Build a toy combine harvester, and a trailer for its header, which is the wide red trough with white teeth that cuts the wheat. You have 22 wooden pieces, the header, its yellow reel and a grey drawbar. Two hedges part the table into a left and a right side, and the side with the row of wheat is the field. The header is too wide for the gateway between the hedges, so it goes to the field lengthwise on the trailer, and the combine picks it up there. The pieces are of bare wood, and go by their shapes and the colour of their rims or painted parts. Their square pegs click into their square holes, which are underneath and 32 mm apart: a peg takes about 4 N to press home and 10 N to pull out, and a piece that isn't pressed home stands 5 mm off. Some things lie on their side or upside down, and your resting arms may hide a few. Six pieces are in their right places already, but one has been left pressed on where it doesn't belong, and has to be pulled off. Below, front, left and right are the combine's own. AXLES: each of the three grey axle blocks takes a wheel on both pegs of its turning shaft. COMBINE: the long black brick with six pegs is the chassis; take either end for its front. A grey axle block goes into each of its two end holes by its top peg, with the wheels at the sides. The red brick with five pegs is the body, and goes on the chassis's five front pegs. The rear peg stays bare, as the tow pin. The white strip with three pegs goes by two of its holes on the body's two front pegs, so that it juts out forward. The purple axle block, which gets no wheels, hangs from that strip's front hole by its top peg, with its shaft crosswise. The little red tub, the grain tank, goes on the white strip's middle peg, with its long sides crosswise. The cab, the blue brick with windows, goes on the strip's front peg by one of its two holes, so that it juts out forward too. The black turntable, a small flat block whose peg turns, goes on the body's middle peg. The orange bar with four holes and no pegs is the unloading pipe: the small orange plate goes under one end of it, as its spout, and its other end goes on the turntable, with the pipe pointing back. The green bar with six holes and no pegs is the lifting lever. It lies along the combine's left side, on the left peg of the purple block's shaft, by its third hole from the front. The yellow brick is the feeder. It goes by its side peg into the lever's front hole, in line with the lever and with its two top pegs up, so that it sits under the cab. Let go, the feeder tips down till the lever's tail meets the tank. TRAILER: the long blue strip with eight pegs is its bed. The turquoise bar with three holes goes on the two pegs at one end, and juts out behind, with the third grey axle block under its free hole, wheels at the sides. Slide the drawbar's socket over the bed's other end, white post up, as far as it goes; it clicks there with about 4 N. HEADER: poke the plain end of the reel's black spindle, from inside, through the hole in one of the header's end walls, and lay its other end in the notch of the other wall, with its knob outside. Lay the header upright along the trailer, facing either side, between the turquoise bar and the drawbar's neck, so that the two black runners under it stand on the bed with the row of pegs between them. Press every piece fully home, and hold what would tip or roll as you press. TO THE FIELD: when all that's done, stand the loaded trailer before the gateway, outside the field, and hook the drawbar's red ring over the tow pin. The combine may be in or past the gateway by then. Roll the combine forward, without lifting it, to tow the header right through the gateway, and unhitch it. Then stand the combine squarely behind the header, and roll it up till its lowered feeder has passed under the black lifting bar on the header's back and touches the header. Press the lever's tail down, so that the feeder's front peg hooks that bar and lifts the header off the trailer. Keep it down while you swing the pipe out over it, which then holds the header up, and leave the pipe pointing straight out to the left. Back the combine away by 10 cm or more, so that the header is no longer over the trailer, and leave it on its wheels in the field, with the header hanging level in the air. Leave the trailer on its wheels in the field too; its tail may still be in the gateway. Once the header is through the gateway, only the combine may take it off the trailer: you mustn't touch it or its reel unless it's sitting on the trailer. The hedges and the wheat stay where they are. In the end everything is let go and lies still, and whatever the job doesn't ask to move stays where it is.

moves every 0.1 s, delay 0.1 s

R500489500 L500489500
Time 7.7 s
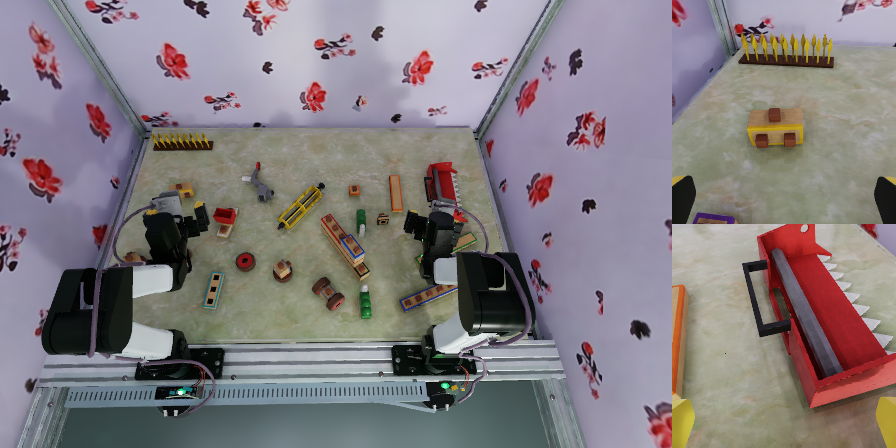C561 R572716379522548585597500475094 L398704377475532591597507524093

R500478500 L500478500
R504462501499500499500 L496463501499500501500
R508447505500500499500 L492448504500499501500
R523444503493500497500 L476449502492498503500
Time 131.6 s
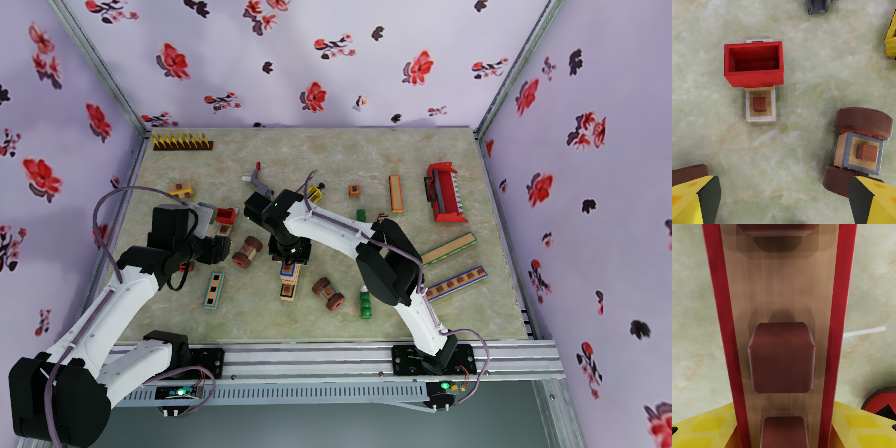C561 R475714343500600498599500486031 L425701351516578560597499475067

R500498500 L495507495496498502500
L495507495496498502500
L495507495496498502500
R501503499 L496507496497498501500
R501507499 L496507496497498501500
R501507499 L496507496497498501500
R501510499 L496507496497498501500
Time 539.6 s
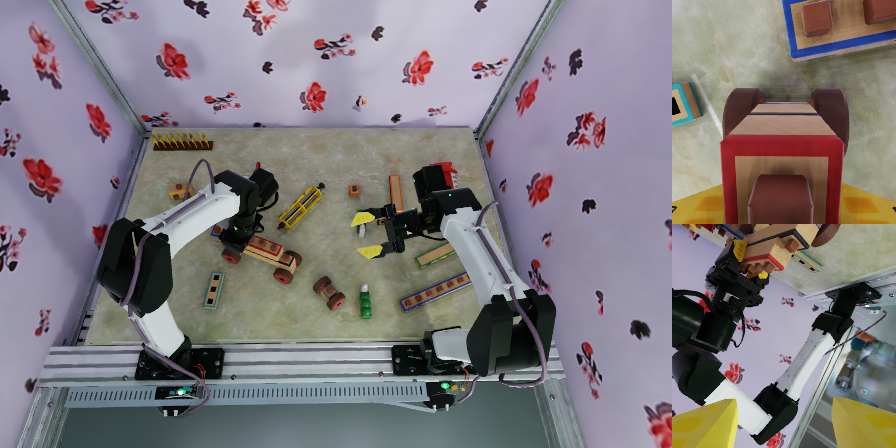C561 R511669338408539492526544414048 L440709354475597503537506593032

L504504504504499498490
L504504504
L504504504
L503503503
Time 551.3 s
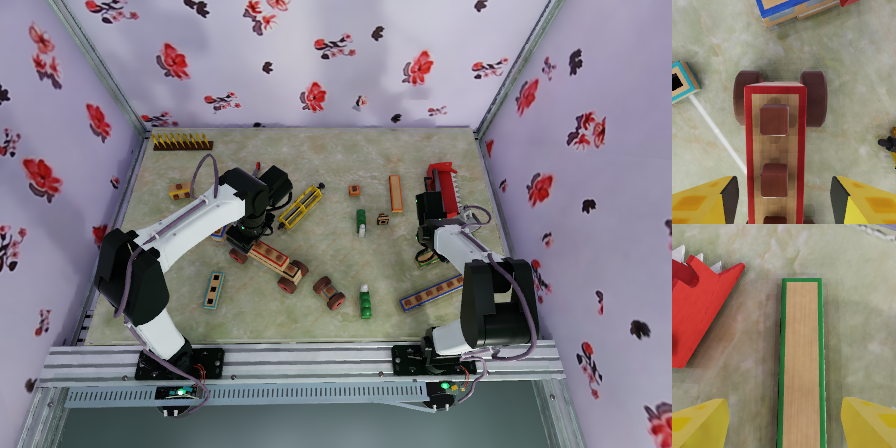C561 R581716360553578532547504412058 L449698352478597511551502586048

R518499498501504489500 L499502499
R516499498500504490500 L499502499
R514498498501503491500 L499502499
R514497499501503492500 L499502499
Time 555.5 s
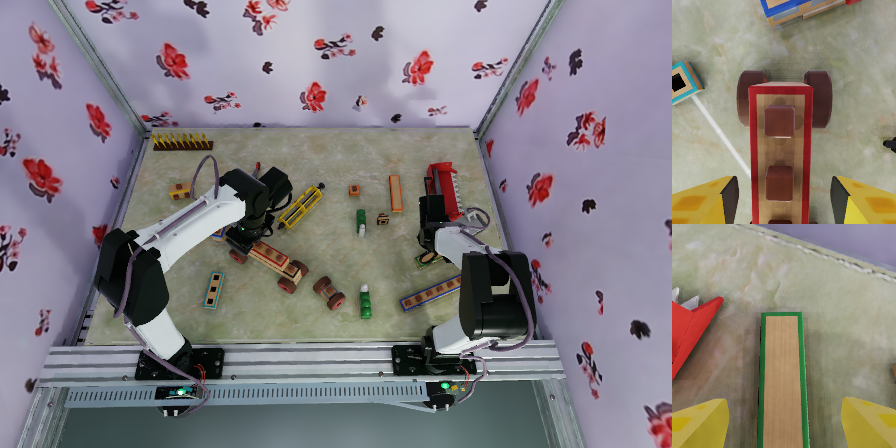C561 R588719360563571530544499410058 L449699351477597511551503586048

R507512509
R503507509503498501500
R502506508502498502500
R501507507502498502500
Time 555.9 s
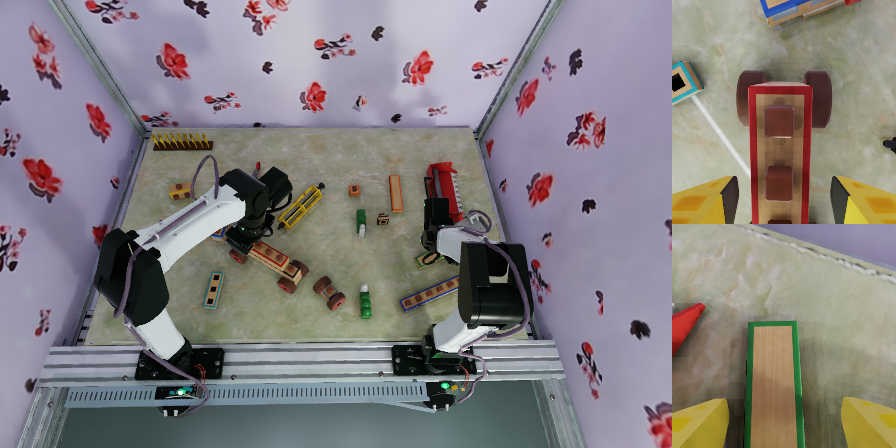C561 R592722361565570529543499410058 L449699352477597511551502586048

R502509506501498502500
R501508506501498503500
R500508506501498503500
R500508506501498503500
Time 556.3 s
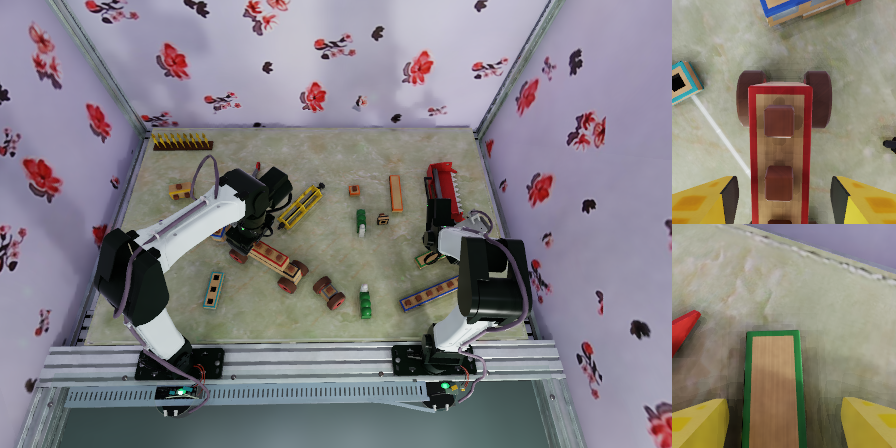C561 R594724362565570529542498409058 L449699352477597511551502586048

R498507505501498503500
R497505504501498503500
R495503504501498503500
R495503503501498504500
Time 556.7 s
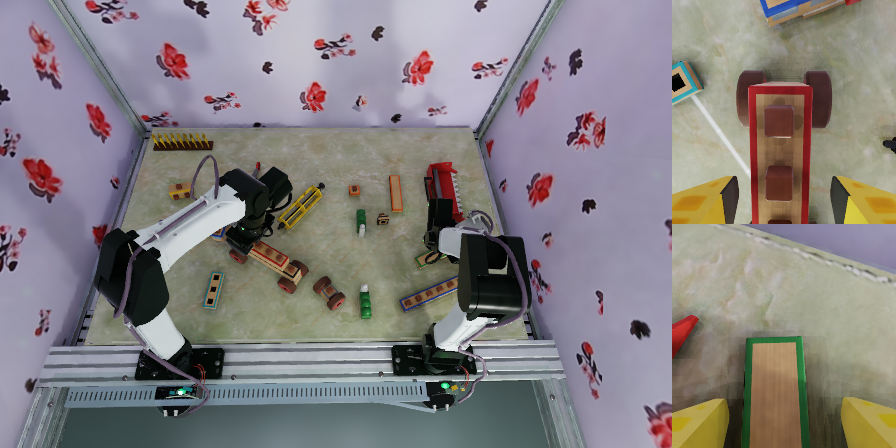C561 R595725363565570530542499409058 L449699352477597511551502586048

R495504503501498504500
R495504502501498504500
R495503502501498503500
R496503502500498503500
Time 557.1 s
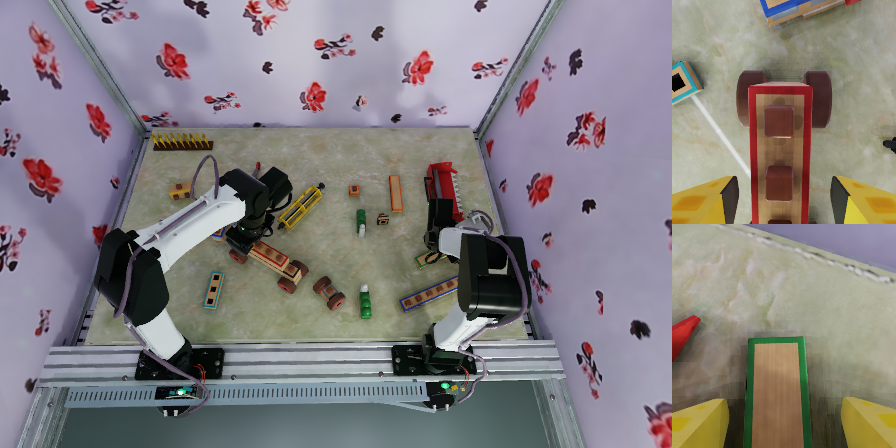C561 R595725363565570530543499410058 L449699352477597511551502586048

R496503502500498503500
R495503502501498503500
R495503502501499503500
R495503502501499503500
R495503502501499503500
R493505504501498505500
R491506505502497507500
R491506505502497507500
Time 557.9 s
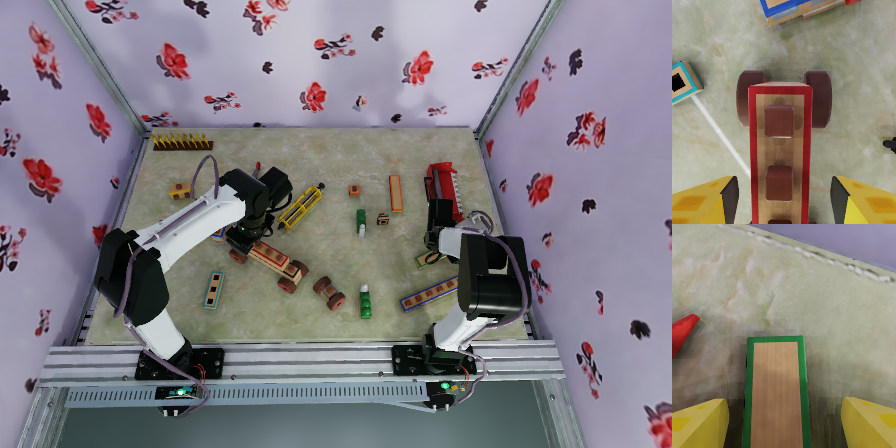C561 R594725363565570530543499410058 L449699352477597511551502586048

R492505504501498506500
R494504503501498505500
R497502501501499502500
R499500500500500500500
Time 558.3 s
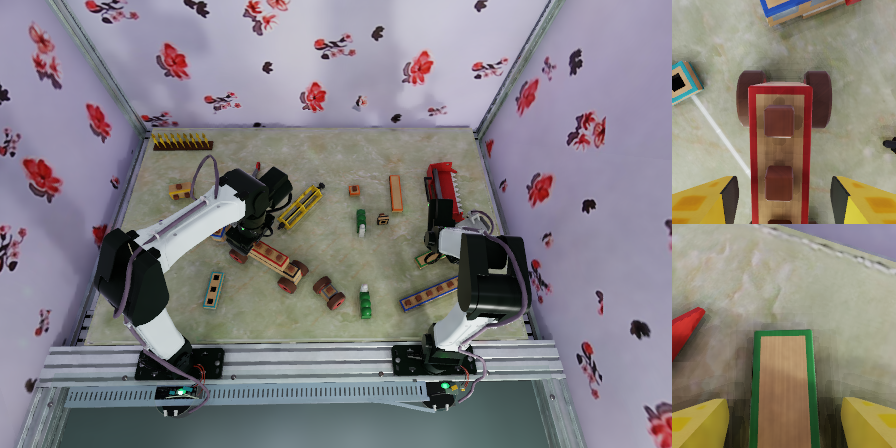C561 R594726364563571531544500410058 L449699352477597511551502586048

hold
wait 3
R499500500500500501460
R499500500500500501460
R499500500500500501462
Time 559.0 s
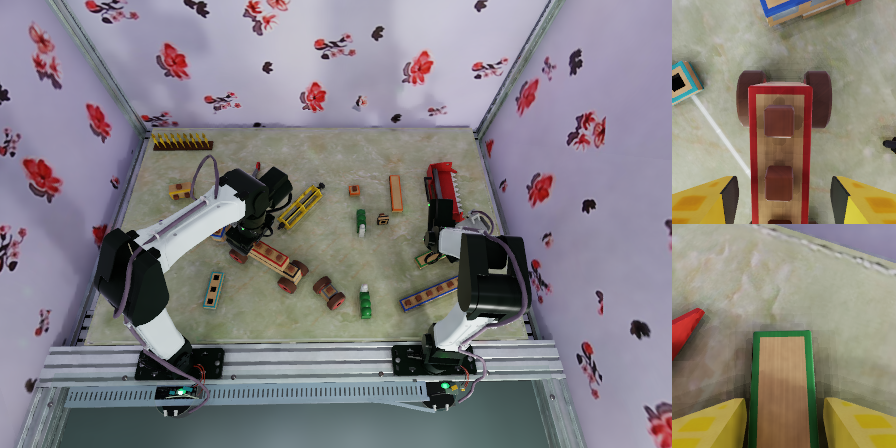C561 R594726364563571531544500410031 L449699352477597511551502586048

R499501500500500501471
R499500500500500501471
R499500500500500501471
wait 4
R499493500 L505492500500506498500
R499486500 L510484499500511497500
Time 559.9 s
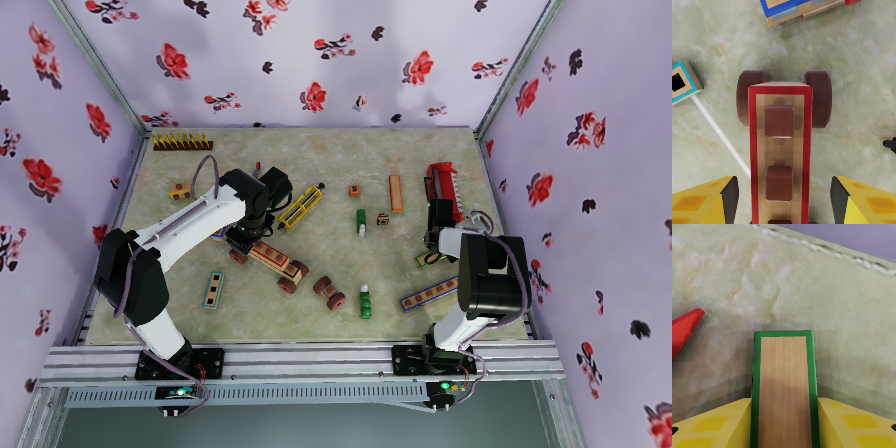C561 R594726364563571531544500410031 L449699352477597511551502586048

R498474500 L516479499501518495500
R497462503 L521474499502523493500
R488454506503498506490 L521475498502525493510
R480453507503496510490 L521477499502525493510
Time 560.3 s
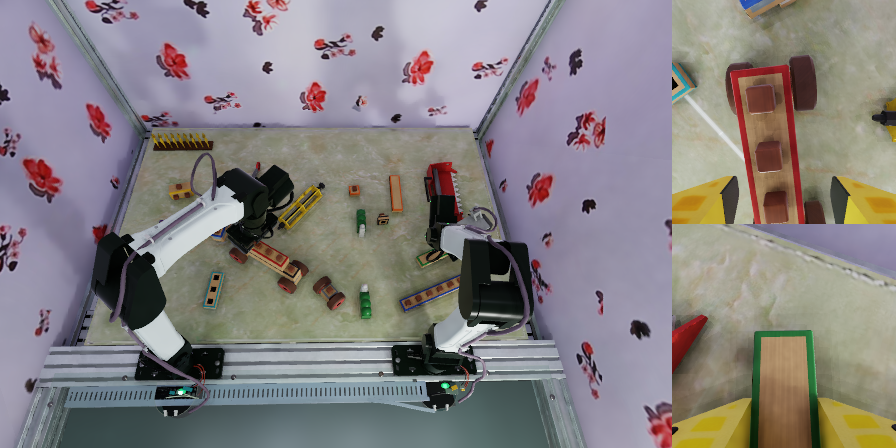C561 R594720363563572530544499410031 L452695351482597514563500578050

R476461503501495512490 L518482500502522494505
R465472502499493516490 L520482501503522494500
R456481501498491520490 L523480502505524493500
R461487500498493518490 L521482503505520493500
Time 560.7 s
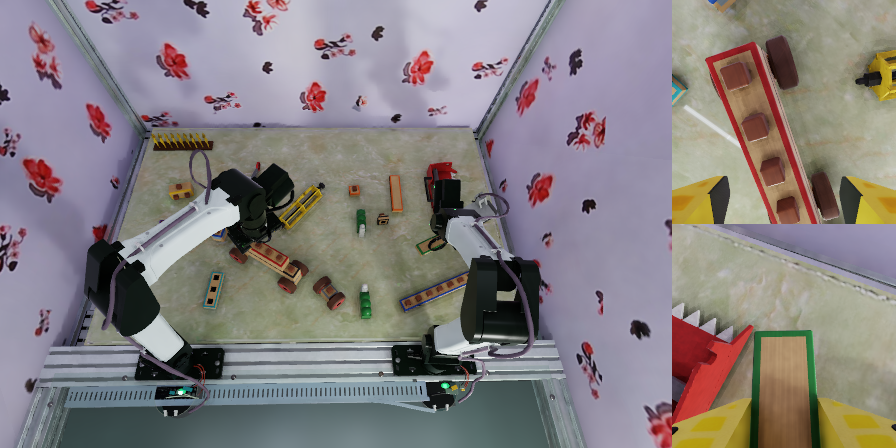C561 R587709366552578534548506412031 L456692349490598517579497561057

R458488500499493520490 L522480503506521493500
R454487500499493522490 L523479504507523492500
R460487501500494519490 L521482504506519493500
R456486501500494520490 L522480504507520493500
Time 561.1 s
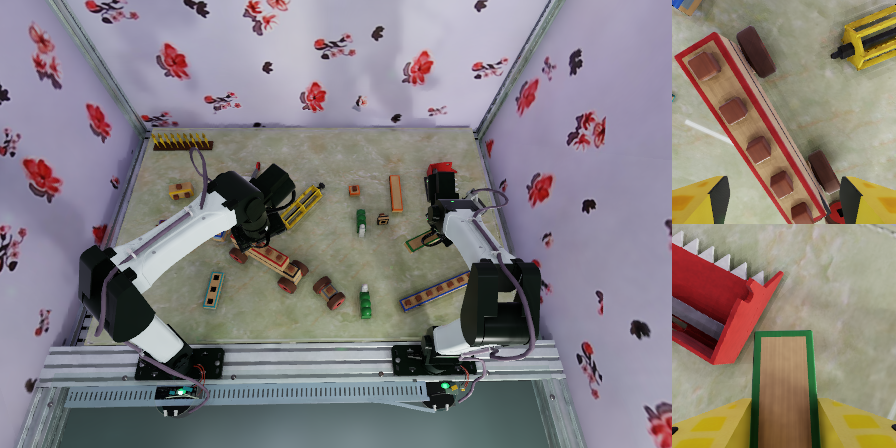C561 R578708366538586533551510415031 L459689348496598520588494548057

R452487499499494522490 L523480503507522493500
R458488499500495519490 L521481504507519493500
R455488498499495521490 L523479503508521493500
R452488495497495523490 L524478503509522492500
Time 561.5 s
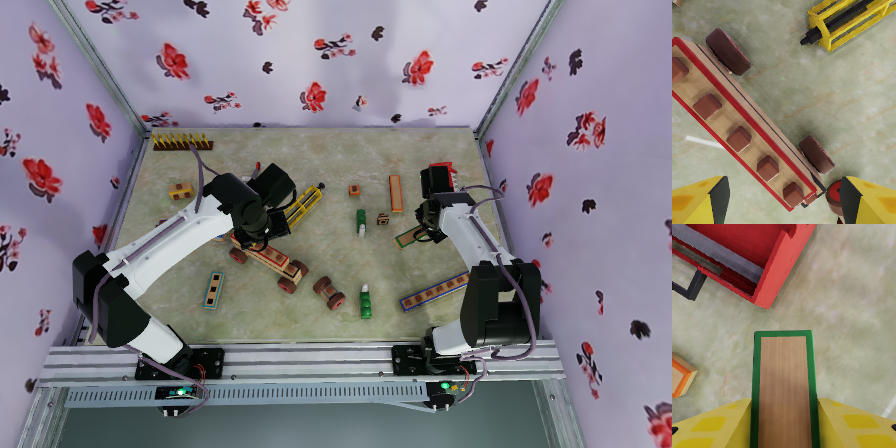C561 R567707367522592533553517417031 L463686347503597523594490532057

R457487496497496520490 L522480503508519493500
R453488495496495521490 L523479503509521493500
R450490492494495522490 L523478502510522493500
R456492492494496519490 L522480503509519493500
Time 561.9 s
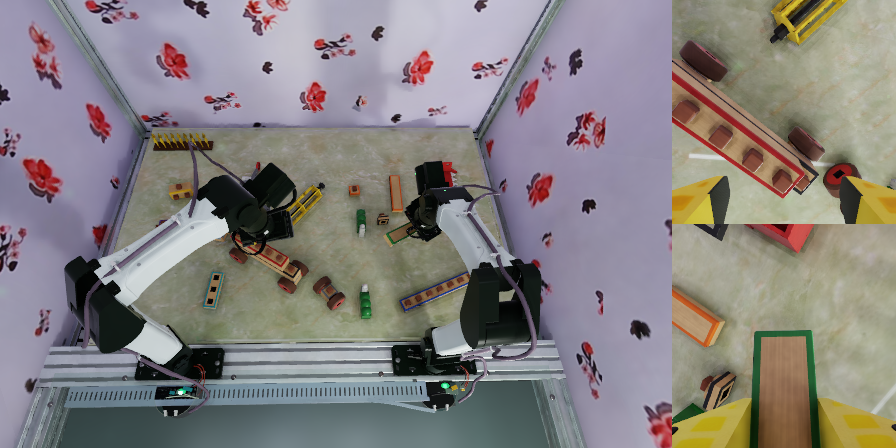C561 R556704366505595532552524418031 L466683346510596527598486514057

R454492490492496520490 L522479502510521493500
R451492487490496522490 L523479501510522493500
R457492488491496519490 L522481501509519494500
R454490486490496521490 L523480500510521494500
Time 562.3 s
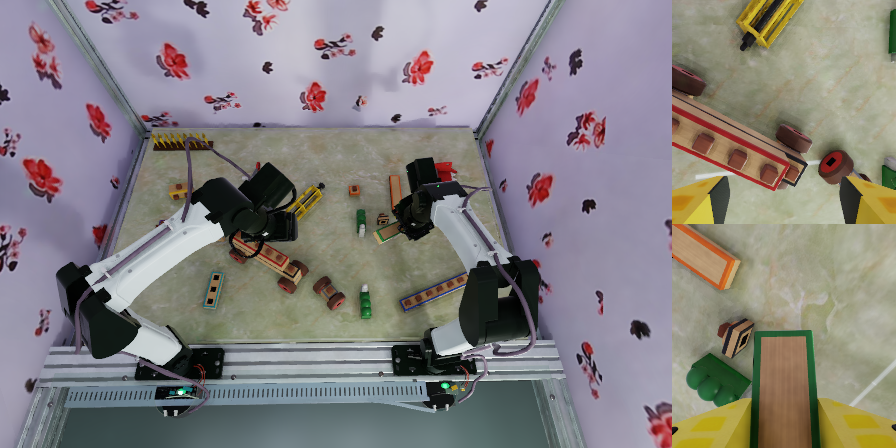C561 R545703364489596526551528418031 L469680346518594530598483496057

R451489484489497522490 L523479500511522494500
R457489486490497519490 L521480501511519493500
R455488483488497520490 L522478500512520493500
R453486481486497522490 L523478499513522493500
